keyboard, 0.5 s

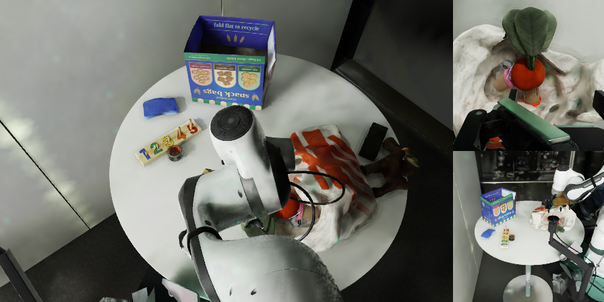R 85 790 408, 22 96 17, -71 3 70, 88. Camera 981, 0 84 54, 100 0 0

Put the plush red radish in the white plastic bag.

> a1 w1 x1
